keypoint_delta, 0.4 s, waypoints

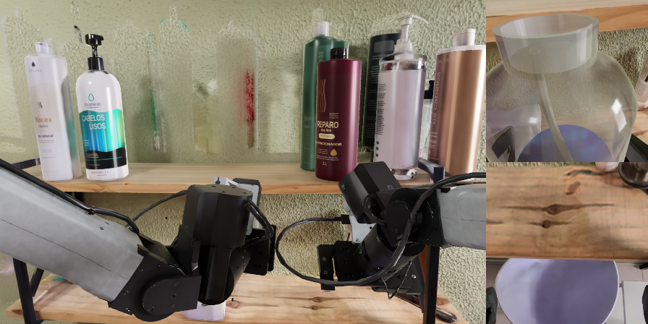R 185 300 475, -1 74 67, 100 5 -3, 98. L 0 217 492, 21 14 97, 97 4 -22, 68. Camera 438, 0 19 98, 100 2 0

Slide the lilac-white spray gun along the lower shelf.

R471518512506496509506497500 L471450489466493507546498491
